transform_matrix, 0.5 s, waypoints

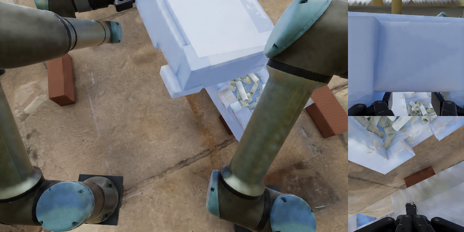R 760 -144 384, -13 87 -48, -95 4 32, 0. L 696 165 412, 37 -92 -12, -93 -37 1, 58. Camera 75 0 925, 31 3 -95, 5 -100 -2
right matrix: -0.295 -0.947 -0.128 0.760 -0.500 0.038 0.865 -0.144 -0.814 0.319 -0.485 0.384; gripper: 0.000
left matrix: 0.053 -0.928 0.369 0.696 -0.111 -0.373 -0.921 0.165 0.992 0.008 -0.122 0.412; gripper: 0.058

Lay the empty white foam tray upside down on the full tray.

right matrix: -0.206 -0.966 -0.154 0.750 -0.620 0.007 0.784 -0.256 -0.757 0.257 -0.601 0.352
left matrix: -0.001 -0.899 0.438 0.665 0.022 -0.438 -0.899 0.049 1.000 0.008 0.020 0.335; gripper: 0.087
